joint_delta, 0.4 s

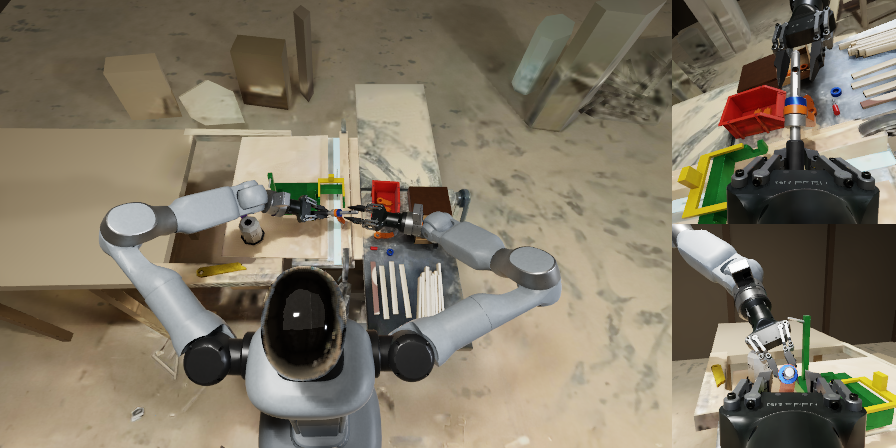R joints -133 -29 66 99 91 29 -42, 487 -110 188, 28 95 -12, 96 -28 0, 39. L joints 130 50 -75 -99 -67 -6 26, 513 -37 139, 18 -78 -60, -93 7 -37, 21. Camera -161 -40 1215, 51 -2 -86, -2 -100 2

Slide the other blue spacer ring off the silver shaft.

R453470534496491511535473 L500500500500500500500479
